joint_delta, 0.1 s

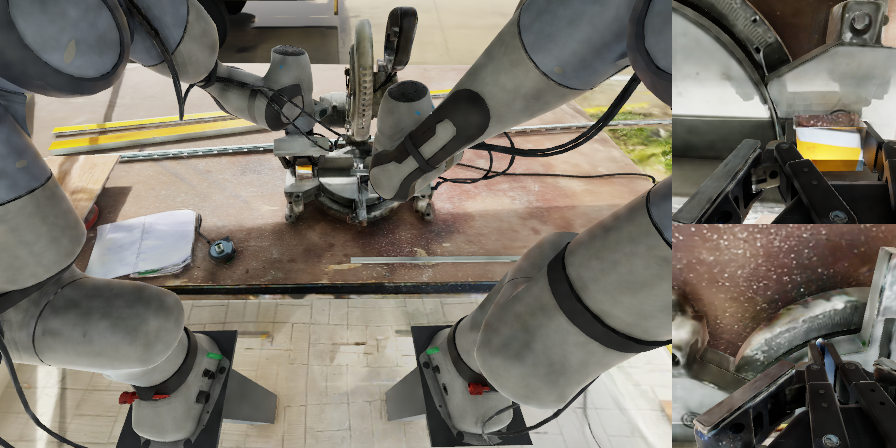R joints 47 -6 -29 -157 -19 161 33, 410 -161 104, 17 0 -99, -4 100 -1, 8. L joints -7 18 -19 -123 10 141 -35, 511 59 101, 0 1 -100, -5 100 1, 50. Camera -124 -26 705, 59 -1 -81, -2 -100 -1

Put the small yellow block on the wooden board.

R502498501498506500496492 L503496497500494495505460
